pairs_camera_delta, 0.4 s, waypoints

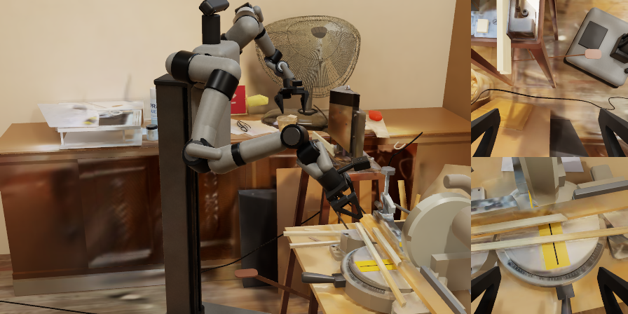R 320 134 1492, 67 71 21, -7 35 -94, 89. L 243 -196 2363, 11 97 -20, -98 7 -18, 89. Base. Camera 879, 0 -94 -34

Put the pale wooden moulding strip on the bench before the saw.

R: position x=+0 y=+0 z=+0 rotation rx=+0.0 ry=+0.1 rz=+0.1 | L: position x=+0 y=+0 z=+0 grip=-1 | base forward=+19 left=+8 turn_left=-0.7
